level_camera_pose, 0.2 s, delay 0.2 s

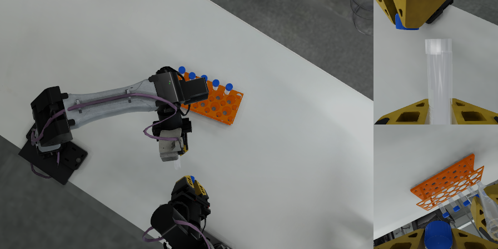R 12 792 -81, 6 73 68, -74 -43 52, 20. L -26 814 -1, 14 60 -79, -99 6 -13, 13. Camera 971, 0 100 9, 100 0 0
R503698230506573568426457552020 L493703250514560421401506487013

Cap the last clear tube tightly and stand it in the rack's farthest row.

R496690232496561579424447537008 L493703250514560422401506487000
